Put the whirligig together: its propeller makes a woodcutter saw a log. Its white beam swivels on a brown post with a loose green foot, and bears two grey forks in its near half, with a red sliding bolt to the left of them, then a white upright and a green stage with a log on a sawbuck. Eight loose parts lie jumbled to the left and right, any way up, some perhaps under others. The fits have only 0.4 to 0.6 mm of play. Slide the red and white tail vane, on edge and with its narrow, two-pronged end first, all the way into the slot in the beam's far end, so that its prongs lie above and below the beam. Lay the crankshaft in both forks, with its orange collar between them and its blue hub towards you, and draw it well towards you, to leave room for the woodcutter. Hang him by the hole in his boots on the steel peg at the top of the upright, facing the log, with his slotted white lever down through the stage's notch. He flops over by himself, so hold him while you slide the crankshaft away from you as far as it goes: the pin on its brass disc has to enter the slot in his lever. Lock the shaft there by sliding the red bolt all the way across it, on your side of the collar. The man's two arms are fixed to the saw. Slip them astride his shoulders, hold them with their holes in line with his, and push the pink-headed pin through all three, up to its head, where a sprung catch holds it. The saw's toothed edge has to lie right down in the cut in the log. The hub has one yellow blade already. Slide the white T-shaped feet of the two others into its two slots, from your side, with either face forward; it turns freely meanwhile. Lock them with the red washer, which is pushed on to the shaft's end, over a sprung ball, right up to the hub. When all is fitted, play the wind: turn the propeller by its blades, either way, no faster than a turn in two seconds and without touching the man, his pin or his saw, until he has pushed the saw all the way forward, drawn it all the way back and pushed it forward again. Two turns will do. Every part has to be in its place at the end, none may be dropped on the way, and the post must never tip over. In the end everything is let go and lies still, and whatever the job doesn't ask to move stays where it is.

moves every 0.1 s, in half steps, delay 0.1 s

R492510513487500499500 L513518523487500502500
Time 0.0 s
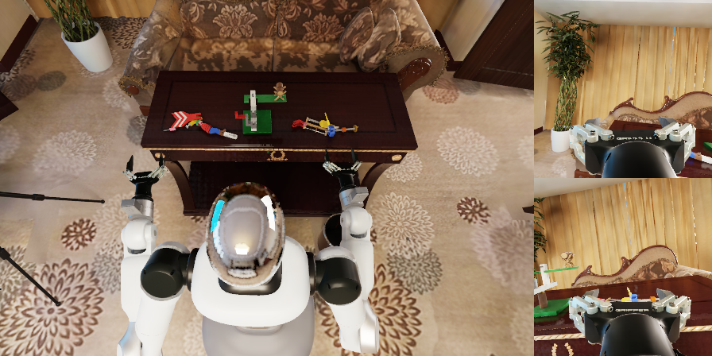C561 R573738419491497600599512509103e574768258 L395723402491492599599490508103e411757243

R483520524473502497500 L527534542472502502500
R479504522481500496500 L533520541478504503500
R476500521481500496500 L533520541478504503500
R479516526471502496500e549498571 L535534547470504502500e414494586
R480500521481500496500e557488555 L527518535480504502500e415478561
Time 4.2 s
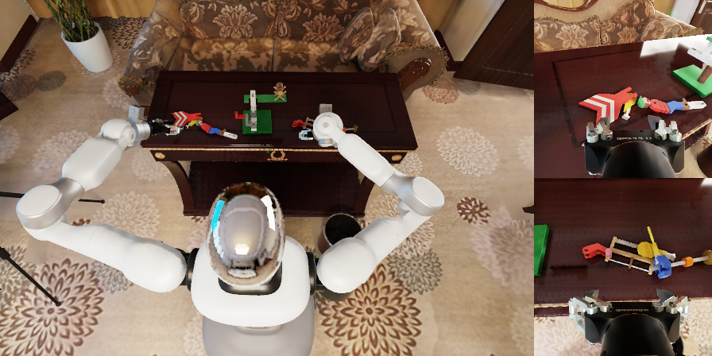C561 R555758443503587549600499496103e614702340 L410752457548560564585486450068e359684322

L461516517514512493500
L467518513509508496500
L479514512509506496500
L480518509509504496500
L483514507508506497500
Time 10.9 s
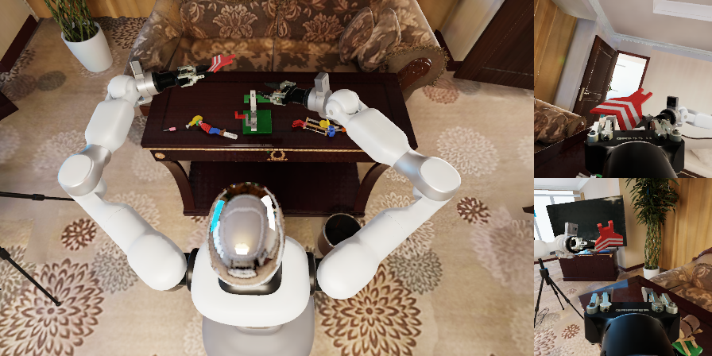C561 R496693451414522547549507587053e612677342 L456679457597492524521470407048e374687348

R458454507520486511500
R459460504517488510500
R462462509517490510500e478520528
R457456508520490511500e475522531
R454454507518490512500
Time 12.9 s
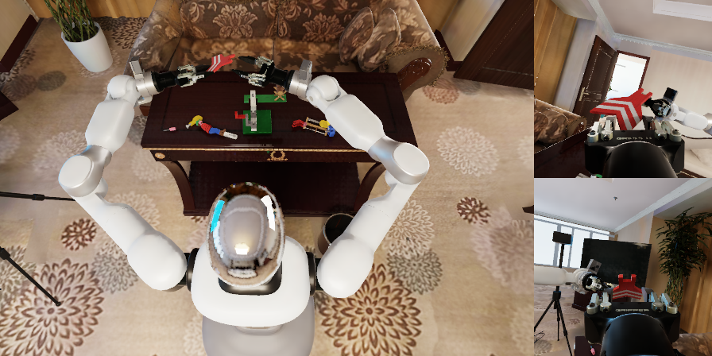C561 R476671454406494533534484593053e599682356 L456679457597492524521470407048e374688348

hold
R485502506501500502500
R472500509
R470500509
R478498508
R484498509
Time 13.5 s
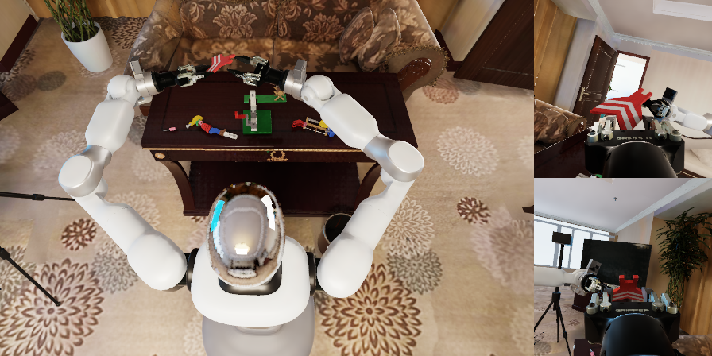C561 R472671455406493533534484593053e596682358 L456679457597492524521470407048e374688348

R483498507
R491498504
R491496504
R489496505
R485496506
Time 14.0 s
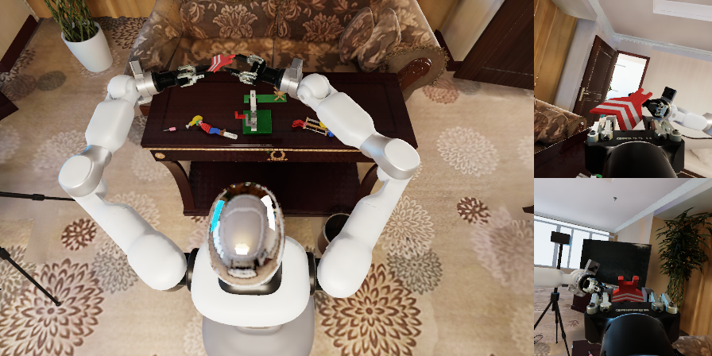C561 R468671457406493533534484593053e594682359 L456679457597492524521470407048e374688348

R486498505
R493498505
hold
R501498502501500502460
R500498500501500502460
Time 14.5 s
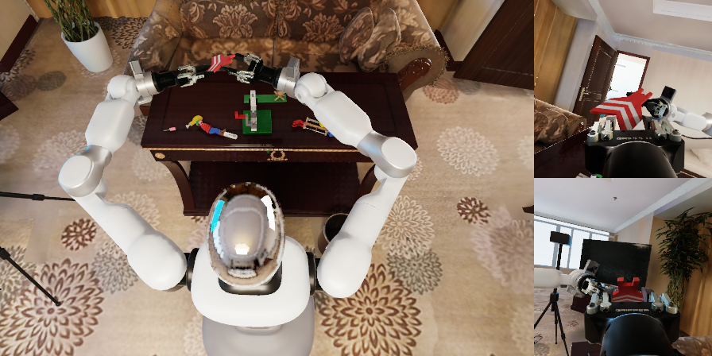C561 R467670457406493533534484593048e592682360 L456679457597492524521470407048e374688348

R500500500500500500460
R499500498500500500467
R499500498500500500467
R499500498500500500467
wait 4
L500500500500500500518
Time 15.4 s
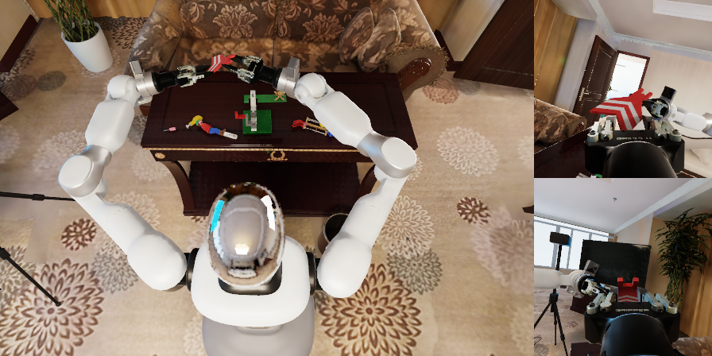C561 R467670458406493533534484593034e592682360 L456679457597492524521470407048e374689348

L500500500500500500518
L500500500500500500516
L500500500500500500507
hold
hold
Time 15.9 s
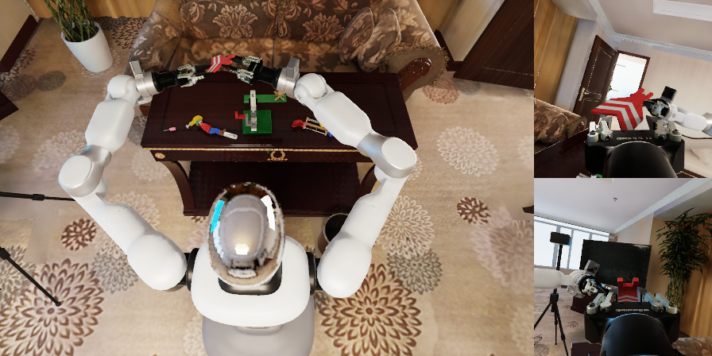C561 R467670457406493533534484593034e592682360 L456679457597492524521470407063e374689348

hold
L483500497
L470502492
L464504493
L479504498
L486504497
L485504496
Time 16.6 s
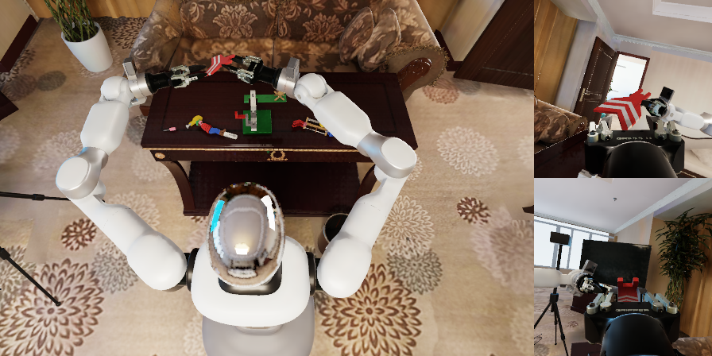C561 R467670457406493533534484593034e592682360 L451679456597492524521470407063e373689347

L482504495
L483504497
L485504496
L483504497
L486504497
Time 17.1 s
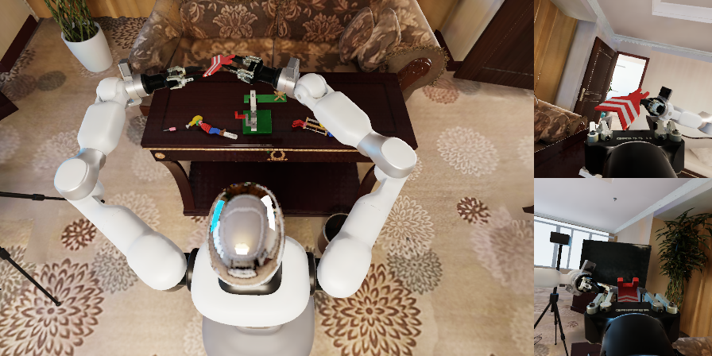C561 R467670457406493533534484593034e592682360 L447680455597492524521470407063e372689346

L492504498
L497502499e500510500
Le501510502
hold
hold
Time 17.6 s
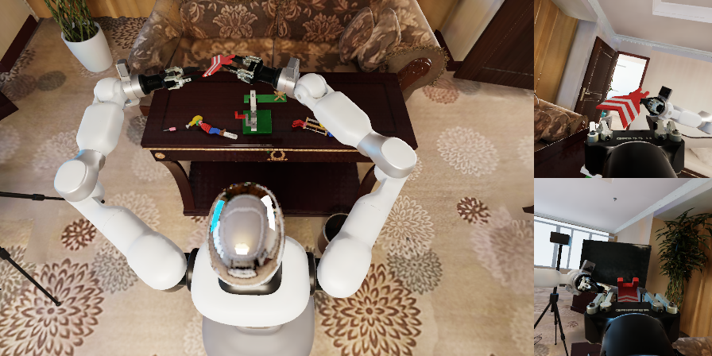C561 R467670457406493533534484593034e592682360 L446680455597492525521470407063e372690346

hold
hold
hold
hold
hold
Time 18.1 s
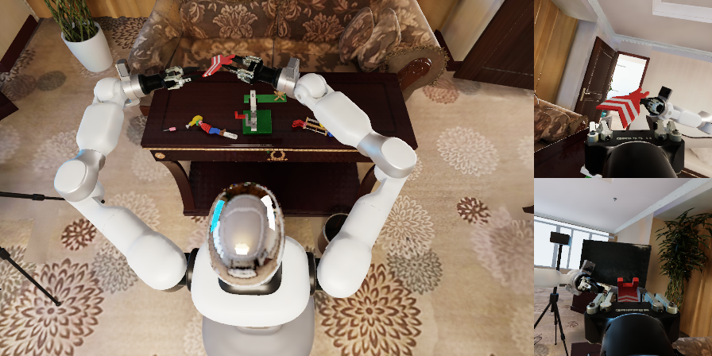C561 R467670457406493533534484593034e592682360 L445680455597492524521470407063e372690346

R510514525506508498490 L507526517502494503500
R518530551511518495490 L513550533505488507500
R521542559513522494490 L519562535506488508500
R523542552513520494490 L519560535505488511500
R530542547512520492490 L519562538505486511500
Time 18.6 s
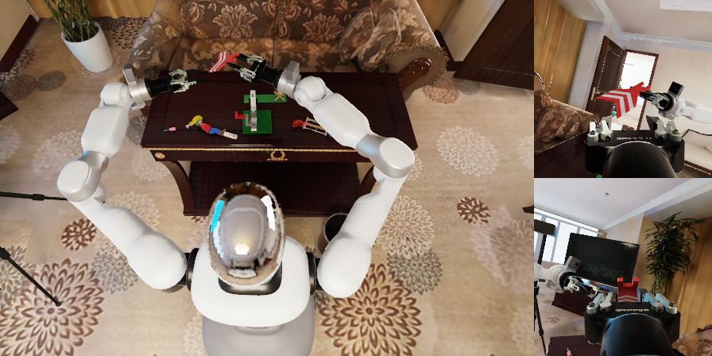C561 R470675466410492544544476586034e592683361 L447689461595496532530474408063e372692346

R533540545512518492490 L517558535506488508500
R542534539512518489490e511516495 L518562534504488509500
R550536538513518487490e516516491 L519562538504486512500
R554528533511518488490 L519558535505488511500e507528507
R556528525513514487490 L520558532505488511500e510530508
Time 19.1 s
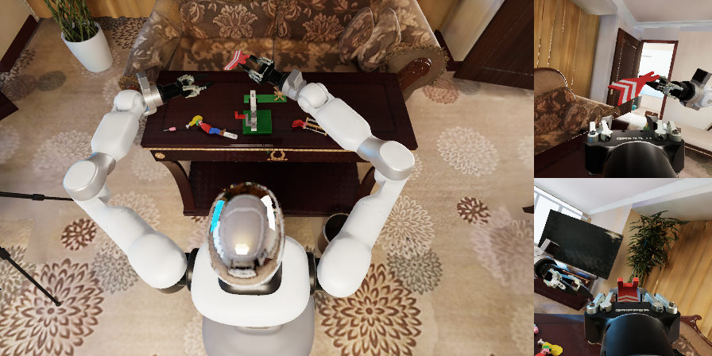C561 R480684477418495557555462575034e594686360 L451704471590503544544482412063e374695348

R561530519512512482490 L516556537504486509500
R569526518510512483490 L518552536505488511500
R569522516510510483490 L519558535505488511500
R567524512509508482490 L516562537504486512500
R570524513509508482490e525506480 L515562536504486512500
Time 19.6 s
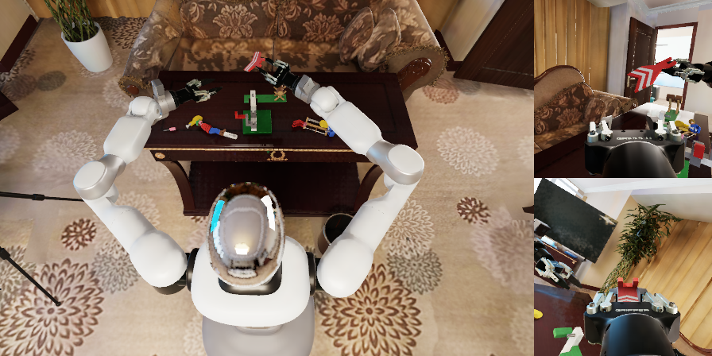C561 R498692482424501565554446564034e600685355 L454720482582510556557492418063e378701351

R566526515509506482490e522510482 L521558534506488513500
R567532520508506483490 L519560535505488514500
R565534521509506482490 L517560535504488512500
R560542527509506482490 L513558537504488512500e526530516
R553544534510506483490 L513564537502488513500e530532518
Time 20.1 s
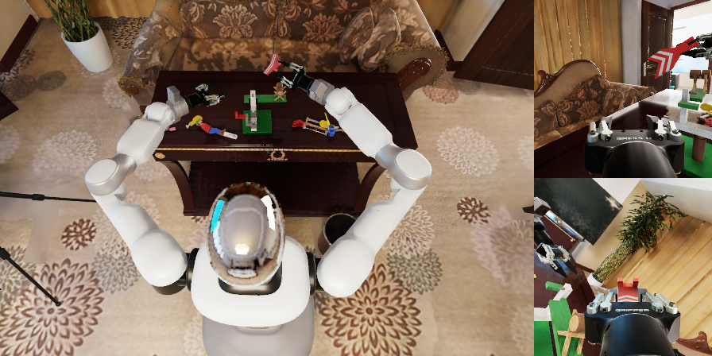C561 R512699486428507569548434557034e603686353 L458733491574516565565502424063e382704355

R547548536510504483490 L514556539502488511500
R534556539511504485490 L513554540505488511500
R526558545513506484490 L513560540505488514500
R519562545513506484490 L512562538503488515500
R506560544514506485490e463540528 L506534523501494509500
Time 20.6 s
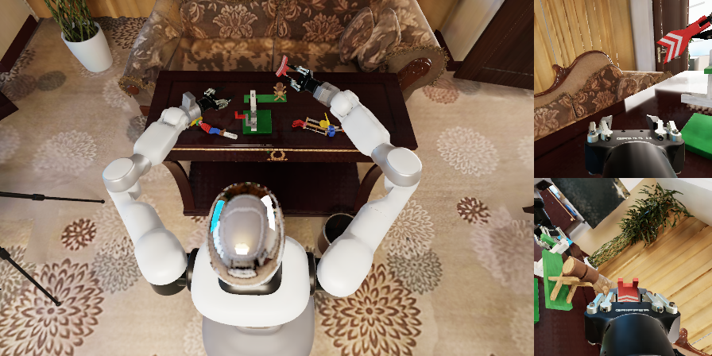C561 R520713496432510573539420546034e598691357 L462749502564522574573513433063e390710360

R497564546516506484490e457546529 L500514507
R489562544515504487490 L492502503
R478556539517504486490
R473558535519504485490
R463560528518502483490
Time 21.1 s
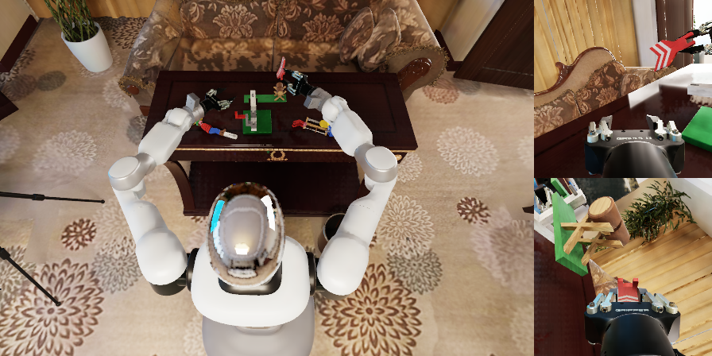C561 R517725506436507577530410533034e587698363 L462751503563523574573514433063e393711362

R456556521518502483490
R449548511520500484490
R448544506518500483490
R445542494518498483490
R442530486518498483490e476524504
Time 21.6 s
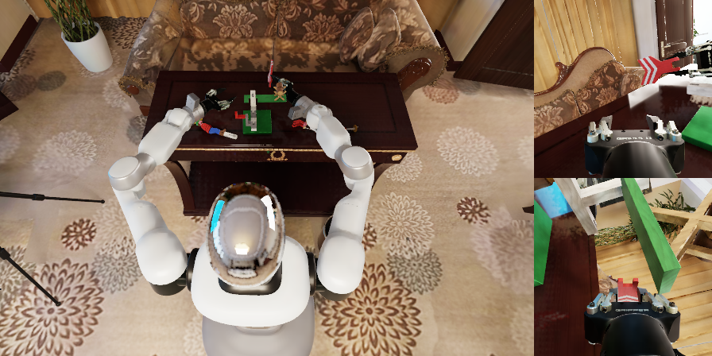C561 R505737509437503578517403517034e574705368 L462751503563523574573514433063e393711362

R440530483516496484490e481522501
R458512488510498493490
R468508485507498493490
R473506482507498493490
R469504480507496493490
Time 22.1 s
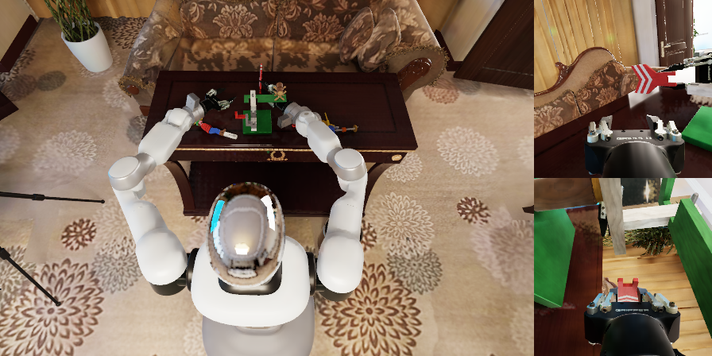C561 R494742505436501577505400506034e571708369 L462751503563523574573514433063e393711362

R471502483508496494490
R480500489507498495490
R482504491504498495490
R480504489
R483500490503498498490
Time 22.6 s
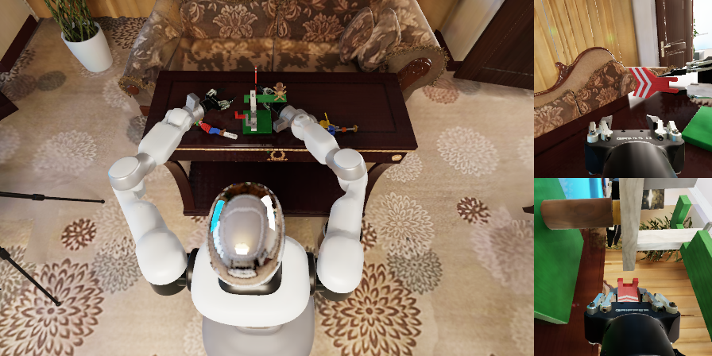C561 R489744503435501576502400502034e571708369 L462751503563523574573514433063e393711362

R483498490505498497490
R485500493505498497490
R489498495
R496498498
hold
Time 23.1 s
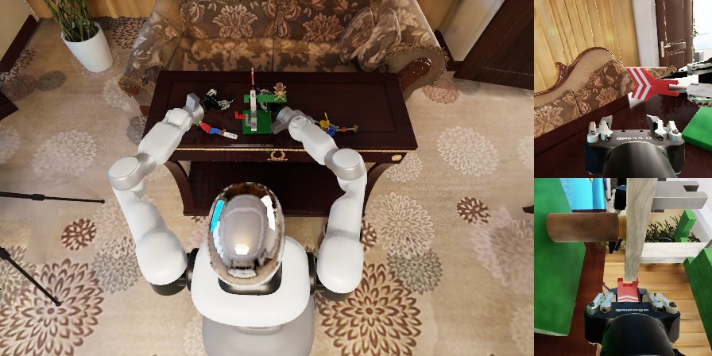C561 R486744501434500575500400500034e571708369 L462751503563523574573514433063e393711362

hold
R499498491
R498496487501498497490
R498496489
R499496491
R501498487
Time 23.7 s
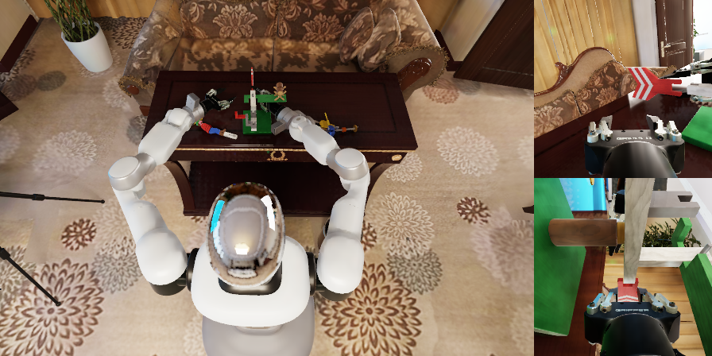C561 R486743499434500575499400499034e573707369 L462751503563523574573514433063e393711362

R501500484
R500498486
R498498489
R498498497
hold
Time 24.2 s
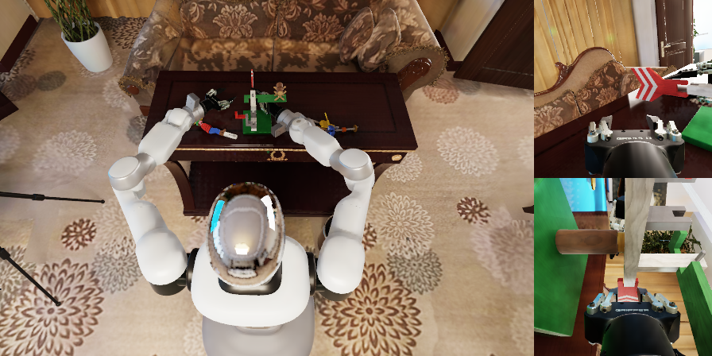C561 R486743497434500575499400499034e575706368 L462751503563523574573514433063e393711362

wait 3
R499498498
R498498497
hold
R502500499
R504502499
R504502499
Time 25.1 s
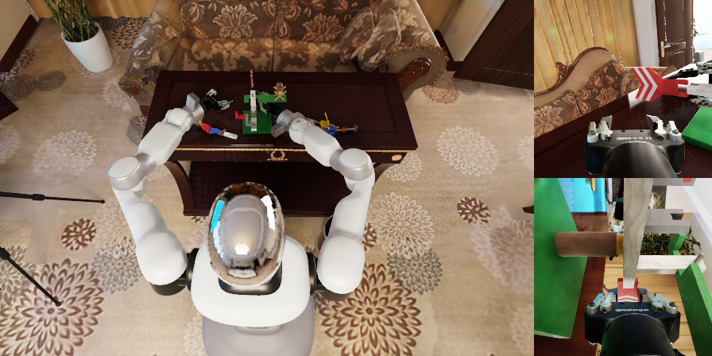C561 R486743496433500575499400499034e575706368 L462751503563523574573514433063e393711362

hold
R502500499
R501500497
R499500498
R499500498
hold
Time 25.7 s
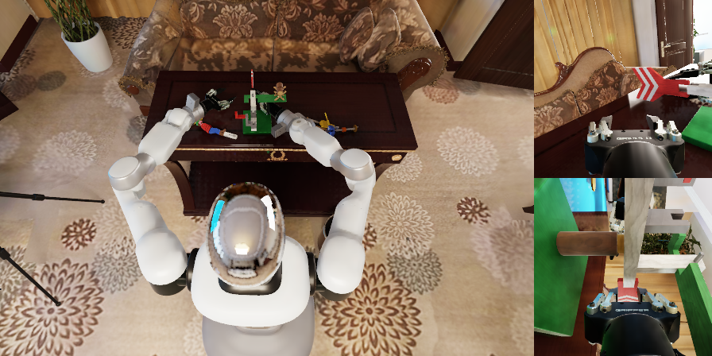C561 R486743496434500575499400499034e576706368 L462751503563523574573514433063e393711362

R501500497
R501498497
hold
R499500498
hold
R501500497
hold
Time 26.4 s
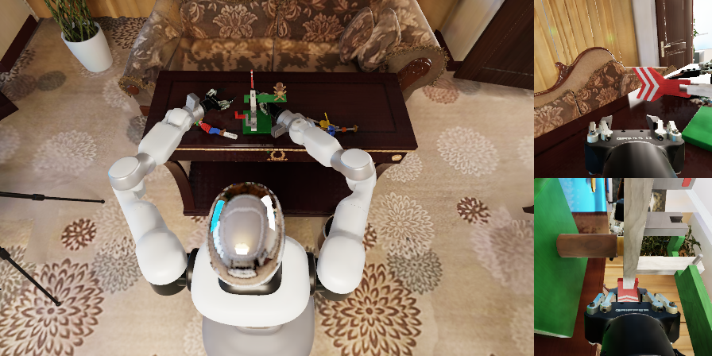C561 R486743495433500575499400499034e577705368 L462751503563523574573514433063e393711362

hold
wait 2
R500500493
R501500487
R500500490
R500500490
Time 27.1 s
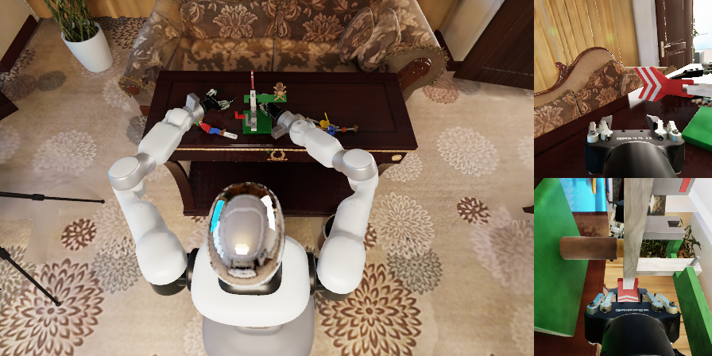C561 R487743494434500575499400499034e578705367 L462751503563523574573514433063e393711362

R501500487
R500500490
R502500492
R503500493
R505500497
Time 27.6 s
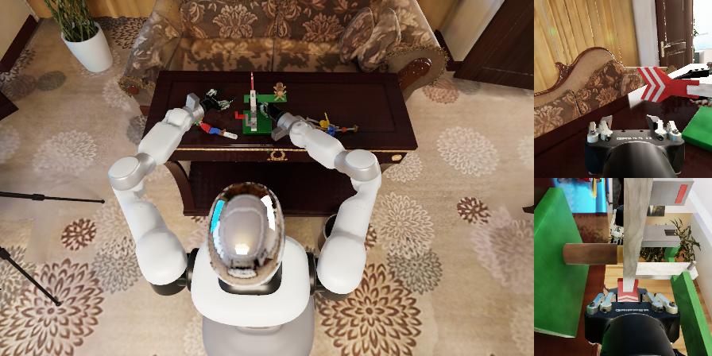C561 R487743492433500575499400499034e580704366 L462751503563523574573514433063e393711362

hold
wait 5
R499500498
hold
R501502497
hold
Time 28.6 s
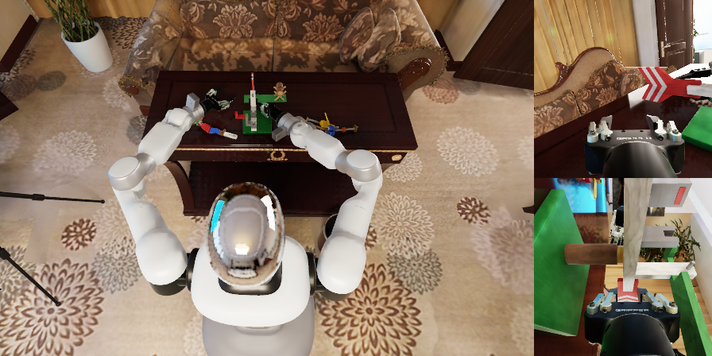C561 R487743491433500575499400499034e581704366 L462751503563523574573514433063e393711362

R502500499
R499500498
R498500497
hold
R499502498
R501500497
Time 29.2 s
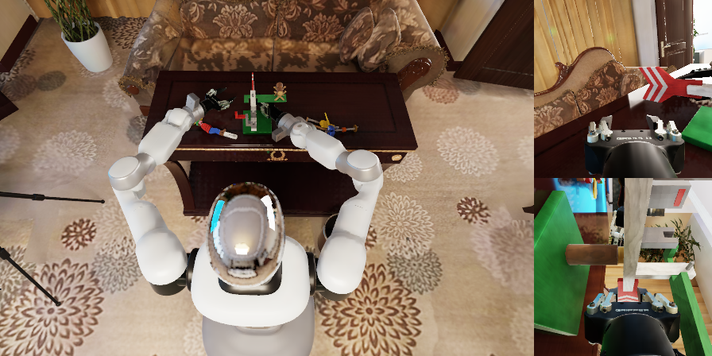C561 R487743491434500575499400499034e581704366 L462751503563523574573514433063e393711362

hold
hold
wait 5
R499500496
R500500490
R500500486
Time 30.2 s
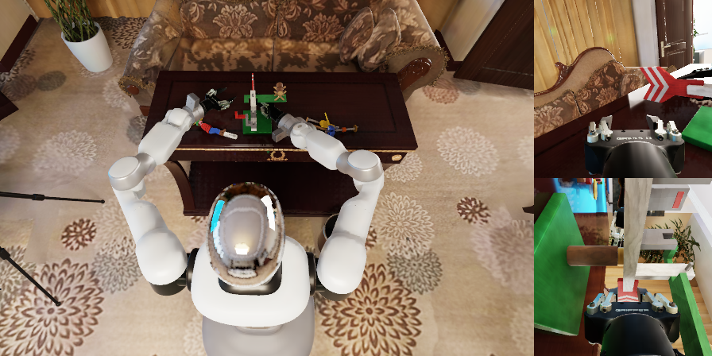C561 R487743490434500575499400499034e582704366 L462751503563523574573514433063e393711362

R500500486
R498500487
R498500487
R499500491
R499500496
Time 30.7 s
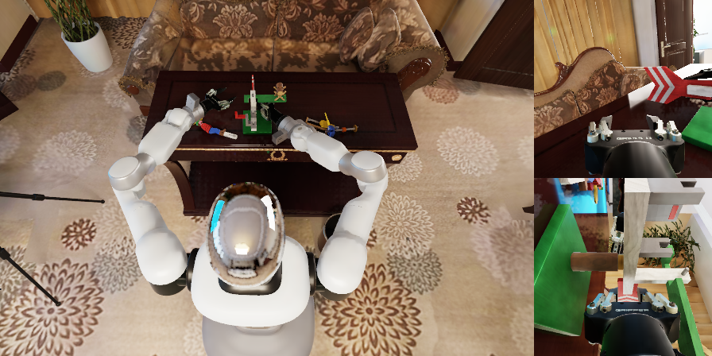C561 R488743487434500575498400499034e584703365 L462751503563523574573514433063e393711362

R495500496
R495500496
R495500496
R495500496
R496500498
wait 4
R497500499500498500514
R499500498500498500512
R500500500500500500510
R506500505
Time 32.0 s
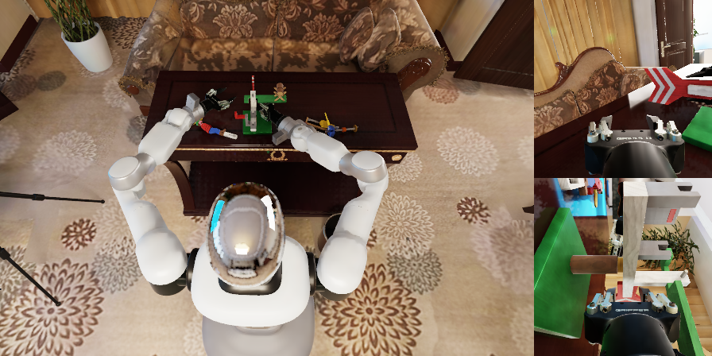C561 R486743486432500574499400499043e585703364 L462751503563523574573514433063e393711362

R506500505
R505500504
R505500504
R524500481
R542500459
R550502442499502498494
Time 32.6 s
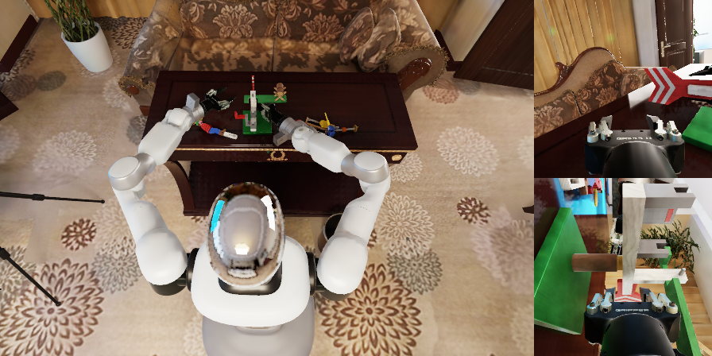C561 R490743484433500575499400499044e587702363 L462751503563523574573514433063e393711362

R541504436496504498494
R526502443496502498495
R526504443494504495500
R534504440493506493500
R537502433491508494500e559488448
